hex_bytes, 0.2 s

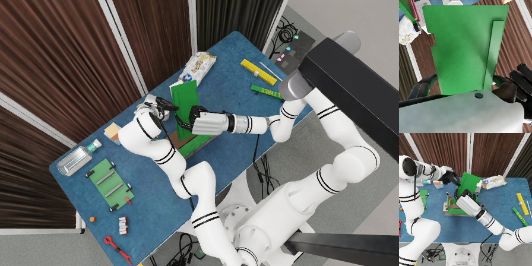R -35 855 375, -59 44 68, -81 -34 -48, 90, tips -7 48 131, -8 154 137, -15 88 81, -33 87 76, -52 92 73. L -82 821 381, 79 57 22, -57 58 58, 27, tips -7 73 137, -6 123 144, 6 89 89, 23 90 84, 42 97 82. Camera 1201, 0 94 33, 100 0 0

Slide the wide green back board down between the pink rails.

8008008008008008009028008008008008008008008008008008008008008008007FB801840800800800AF7800800800800800800800800800800800800800800800
